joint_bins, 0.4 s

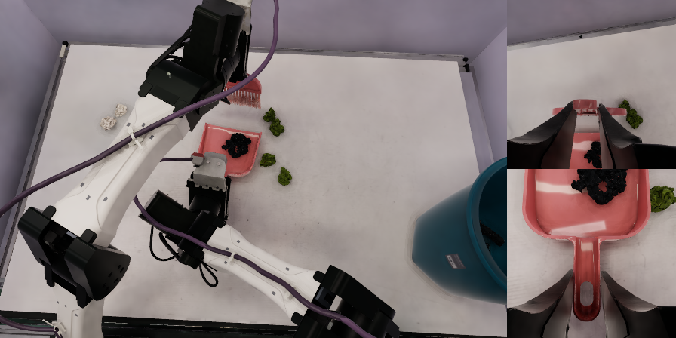R joints 62 134 101 -32 52 56, 352 89 48, 82 -15 -55, -16 -99 2, 25. L joints -28 130 130 -32 -15 -9, 570 56 234, 85 -15 -51, -17 -99 0, 21. Camera 147 2 763, 34 1 -94, 4 -100 1

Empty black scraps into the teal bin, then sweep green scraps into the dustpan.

128 126 127 130 130 126 0 128 128 128 128 128 128 0
